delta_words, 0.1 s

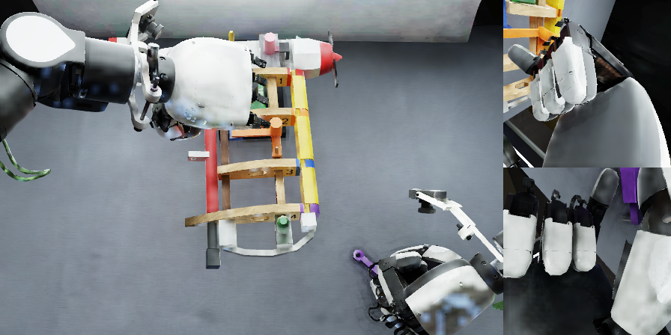R 182 726 193, -19 96 19, 70 0 72, 22, tips 38 96 69, 40 50 74, 25 72 4, 40 72 -9, 54 69 -26. L -50 590 345, 5 97 -24, 100 -4 6, 20, tips 31 -92 68, 31 -48 68, 17 -69 6, 31 -69 -8, 46 -70 -20. Camera 745, 0 90 44, 100 0 0

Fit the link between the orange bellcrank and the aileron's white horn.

R left 2 down 8 tipaway 0 open 6t500499500i500501500 L right 0 open 6t500500500i500500500
